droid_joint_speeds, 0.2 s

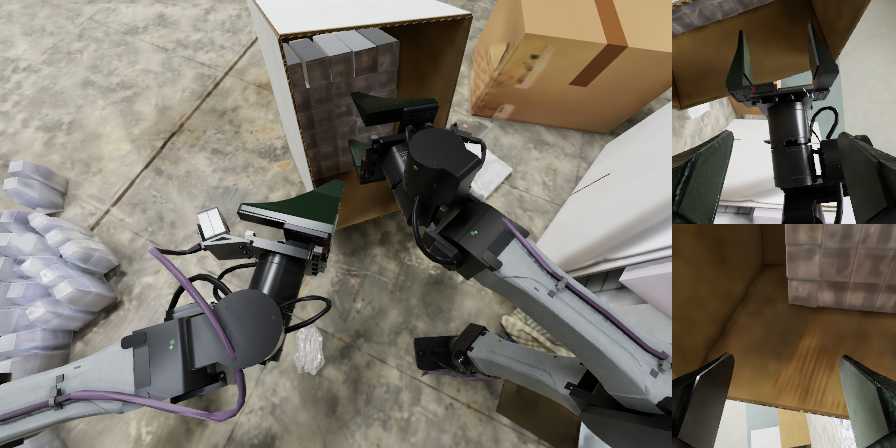R joints 39 75 69 -5 28 96, 371 -69 375, 97 19 -16, -16 -1 -99, 86. L joints -76 69 65 -2 -59 -93, 213 -14 395, 96 -28 -5, 4 -6 100, 87. Camera 54 -6 728, 37 -4 -93, -5 -100 3

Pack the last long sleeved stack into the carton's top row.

done
